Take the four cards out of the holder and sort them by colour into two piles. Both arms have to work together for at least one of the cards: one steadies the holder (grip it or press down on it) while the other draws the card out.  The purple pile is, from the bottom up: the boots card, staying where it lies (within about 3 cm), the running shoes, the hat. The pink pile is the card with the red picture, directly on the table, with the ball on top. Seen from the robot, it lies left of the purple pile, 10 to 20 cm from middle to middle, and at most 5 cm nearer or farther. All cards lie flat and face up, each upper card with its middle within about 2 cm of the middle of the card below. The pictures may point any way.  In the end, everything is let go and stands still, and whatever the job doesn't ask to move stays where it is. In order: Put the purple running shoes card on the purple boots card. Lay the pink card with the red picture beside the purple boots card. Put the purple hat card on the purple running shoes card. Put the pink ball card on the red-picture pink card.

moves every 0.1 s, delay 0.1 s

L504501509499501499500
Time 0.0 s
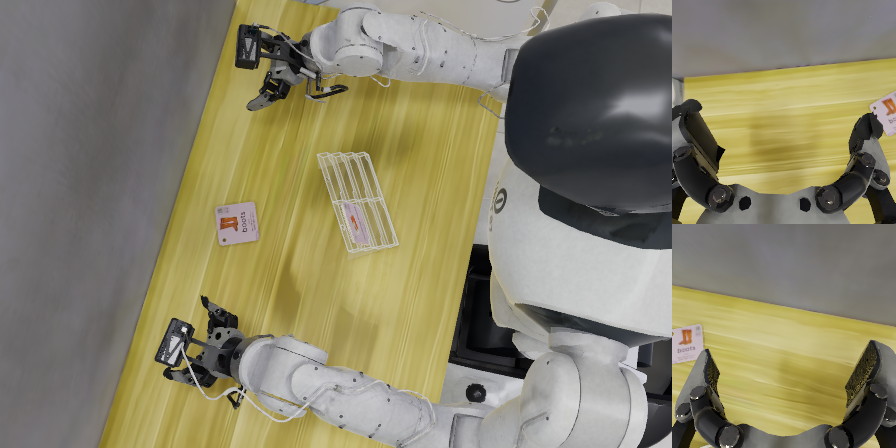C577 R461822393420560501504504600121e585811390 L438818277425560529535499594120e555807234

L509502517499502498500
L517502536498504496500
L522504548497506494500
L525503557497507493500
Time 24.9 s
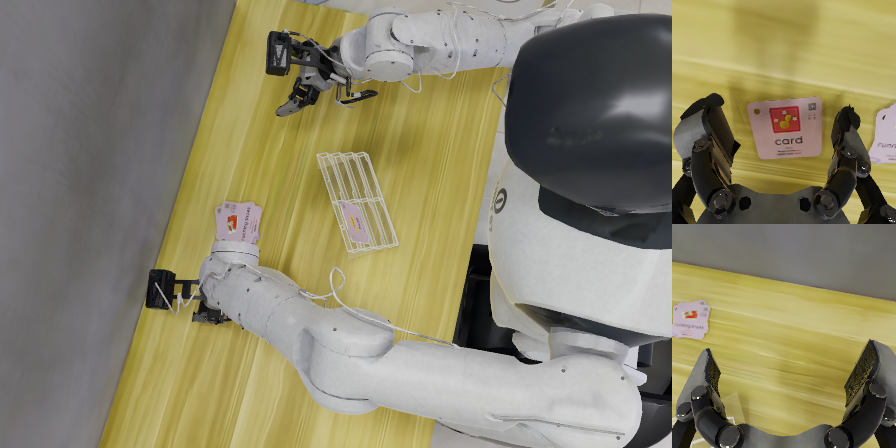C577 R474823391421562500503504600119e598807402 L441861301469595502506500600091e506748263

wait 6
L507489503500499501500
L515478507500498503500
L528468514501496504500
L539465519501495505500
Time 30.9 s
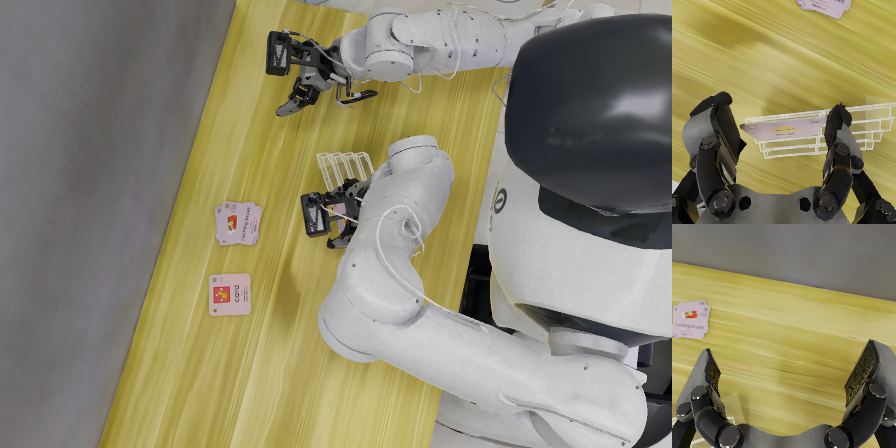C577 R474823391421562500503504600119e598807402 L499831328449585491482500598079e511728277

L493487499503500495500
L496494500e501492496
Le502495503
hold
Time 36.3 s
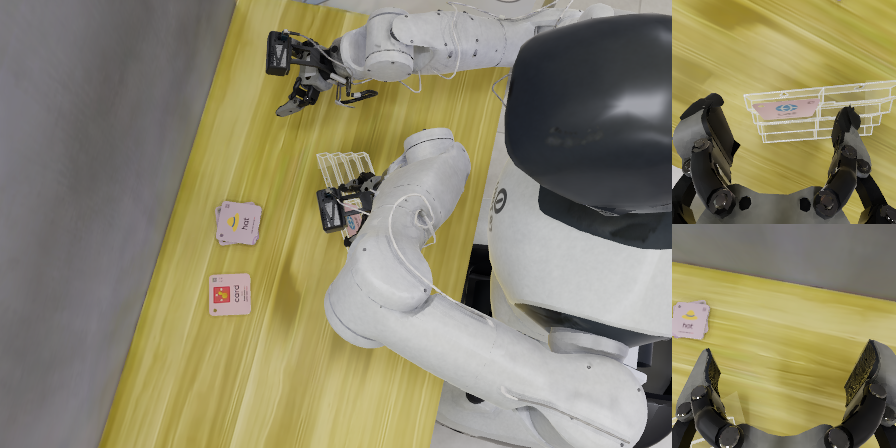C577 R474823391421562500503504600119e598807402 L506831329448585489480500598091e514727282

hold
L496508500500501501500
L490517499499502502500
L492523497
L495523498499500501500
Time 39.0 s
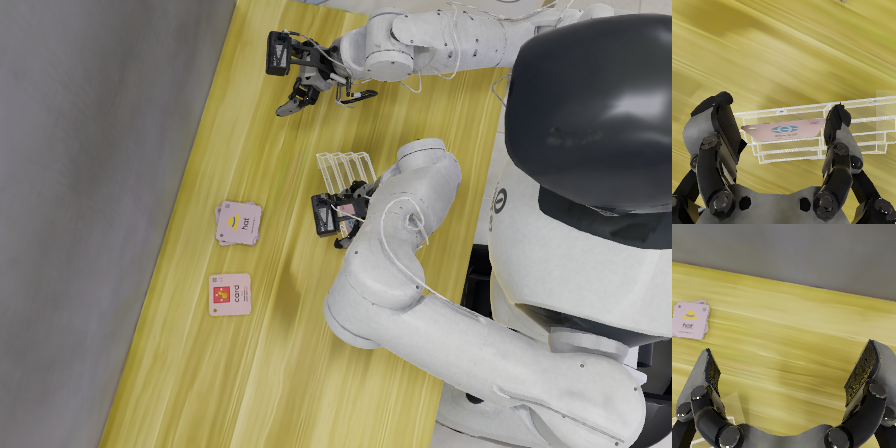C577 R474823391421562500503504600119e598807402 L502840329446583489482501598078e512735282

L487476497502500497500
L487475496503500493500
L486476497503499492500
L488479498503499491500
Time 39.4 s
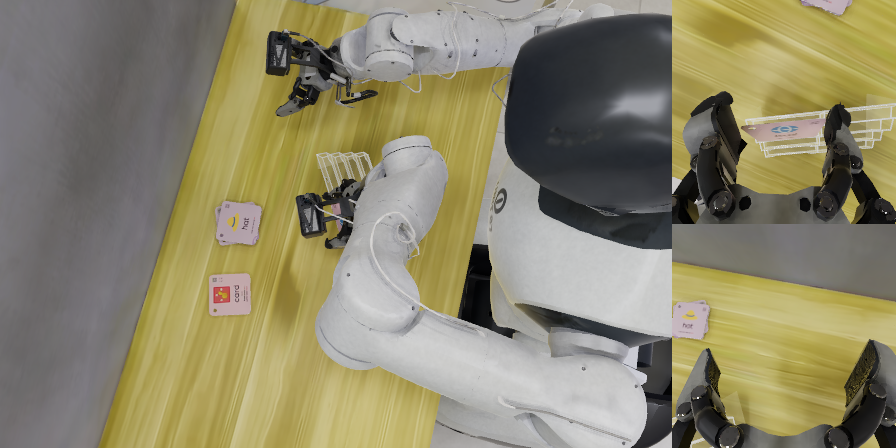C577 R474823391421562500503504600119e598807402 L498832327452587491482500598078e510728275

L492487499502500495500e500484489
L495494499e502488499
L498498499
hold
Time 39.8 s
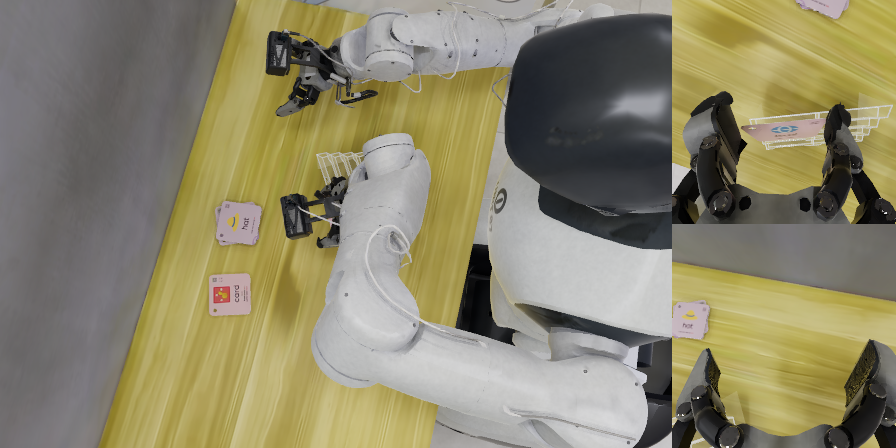C577 R474823391421562500503504600119e598807402 L496828327457590493481499598078e509723270

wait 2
L492496496500502497500
L484493491500503494500
L464497481501504494500e495492471
L450505475502505494500e495495469
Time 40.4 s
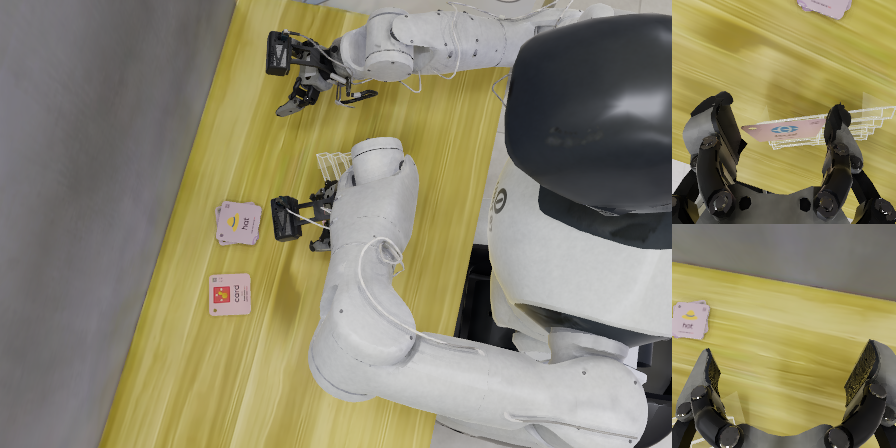C577 R474823391421562500503504600119e598807402 L492827325462592495487500599078e508723265

L443514467500504497500
L444520468499503499500
L450528469499504499500e498506498
L450530470500504499500e500505506
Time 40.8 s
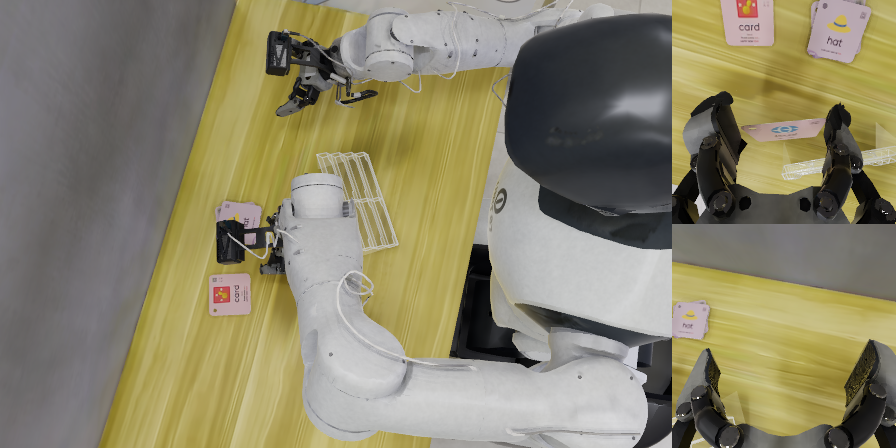C577 R474823391421562500503504600119e598807402 L471833315466594499496499600077e506724256

L449531470498504500500
L450534472499504501500
L463536477499504500500
L472534481499503499500
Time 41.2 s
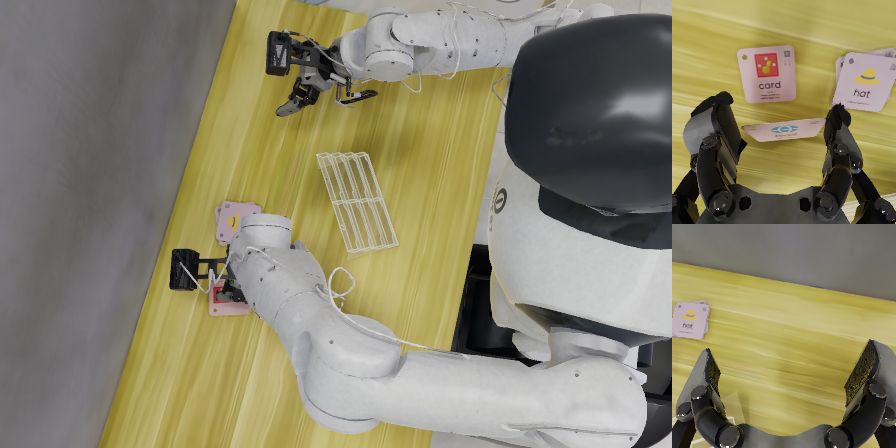C577 R474823391421562500503504600119e598807402 L453843307466594502503499600077e505729258

L481526489
L486520492499501500500
L490517497
L490517498
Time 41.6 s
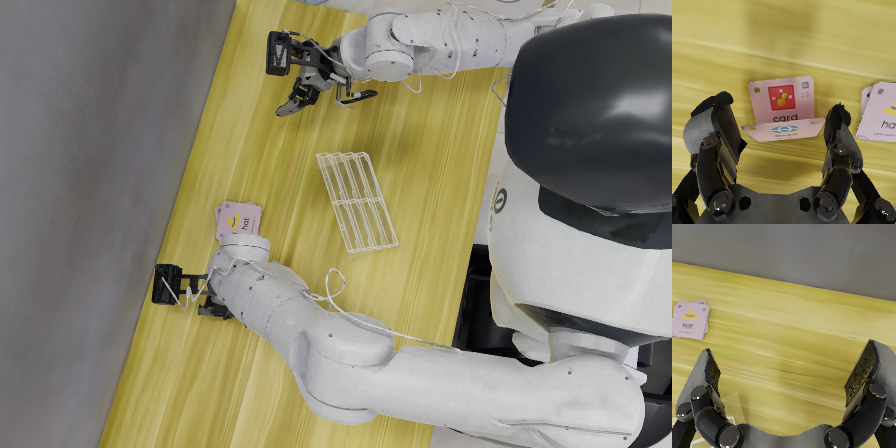C577 R474823391421562500503504600119e598807402 L444854302467594502506500600077e505739261

L491515499
L493514499
L496508499500500500515
L499504499500500500515
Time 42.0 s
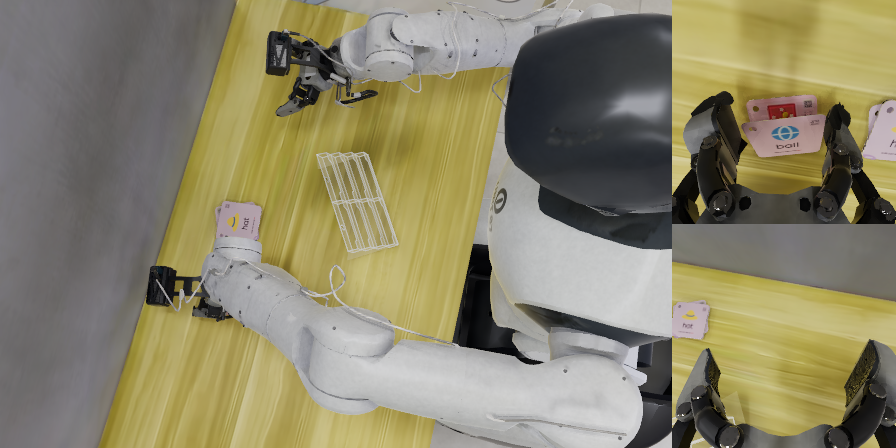C577 R474823391421562500503504600119e598807402 L441859301467594502506500600079e506745263

L499501499500500500510
hold
hold
hold
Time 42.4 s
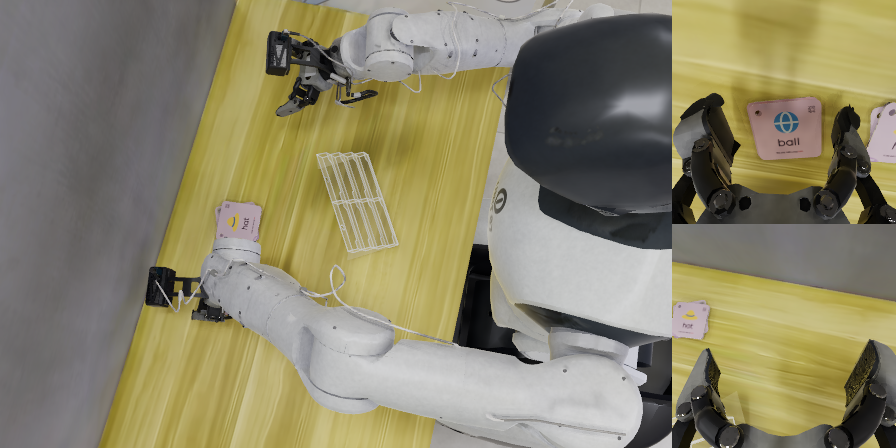C577 R474823391421562500503504600119e598807402 L440860301467594502507500600091e506745263

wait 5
L502490499500500503500
L503480499501500505500
L505466497501501507500
L506458496501502509500
L511453494502505510512
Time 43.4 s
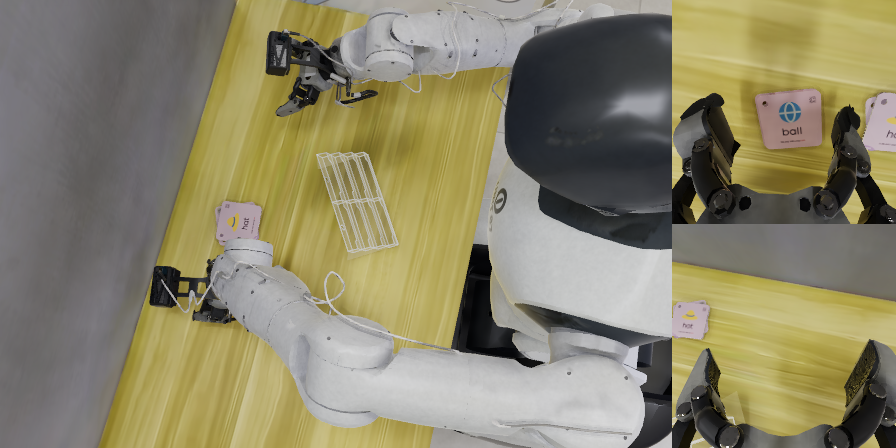C577 R474823391421562500503504600119e598807402 L442852300459591503508500600091e505737258

L513452492502509510512
L516454489502512510520
L517456488502513510514
L514468489502509507513
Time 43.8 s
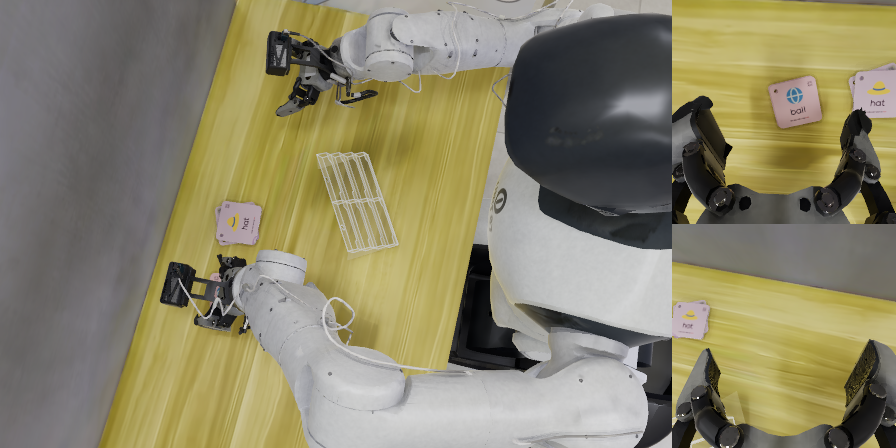C577 R474823391421562500503504600119e598807402 L446836298448585510519500598106e506721248

L508478493501506505506
L504489496500503503500
L501495499
hold
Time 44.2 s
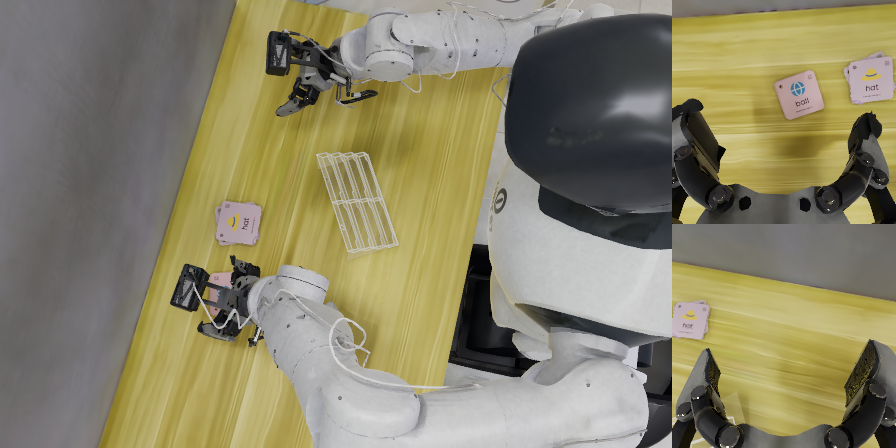C577 R474823391421562500503504600119e598807402 L451827295444581517529500596119e509713241

L499498499
L499498499
hold
hold
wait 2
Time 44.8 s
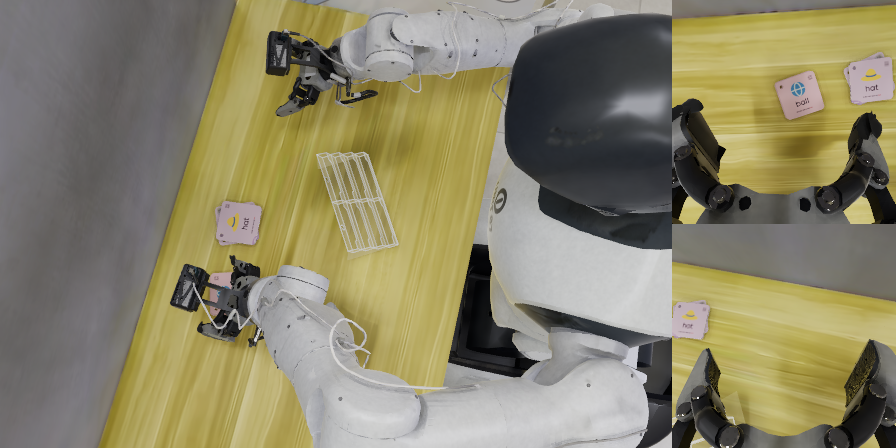C577 R474823391421562500503504600119e598807402 L450826295443581517529500596119e509713241

hold
hold
hold
hold
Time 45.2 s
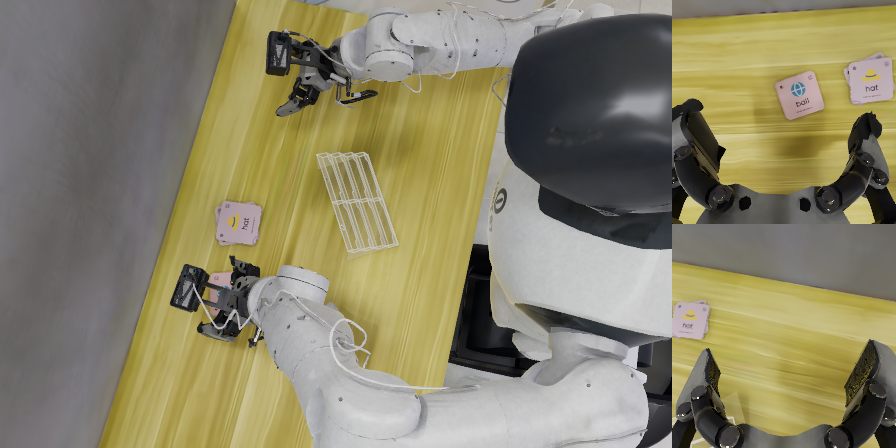C577 R474823391421562500503504600119e598807402 L450826294443581517529500596119e510713241

hold
hold
hold
hold
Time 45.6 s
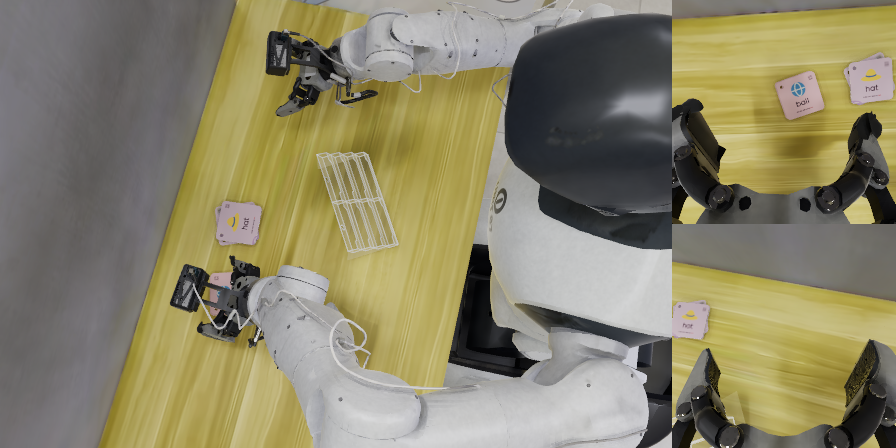C577 R474823391421562500503504600119e598807402 L450826294443581517529500596119e510713241

hold
hold
hold
hold
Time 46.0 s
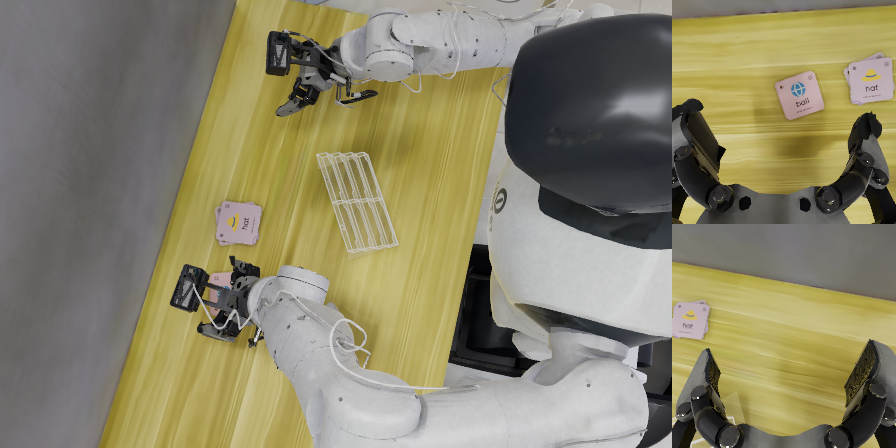C577 R474823391421562500503504600119e598807402 L450826294443581517529500596119e510713241

done
